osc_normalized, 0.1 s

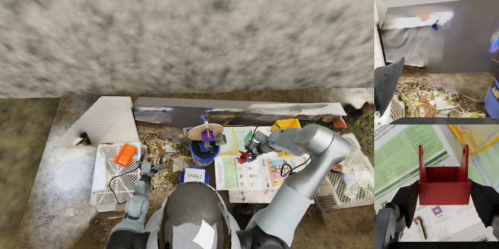R 418 -327 91, 1 32 -95, 85 -50 -16, 54. L 412 207 200, 95 -14 -29, -15 -99 0, 92. Camera 59 8 1267, 44 1 -90, -1 -100 -2

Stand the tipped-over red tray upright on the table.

[-0.016, 0.012, -0.007, 0.045, -0.026, 0.113, -0.11, 0.000, 0.000, 0.000, 0.000, 0.000, 0.000, -1.00]
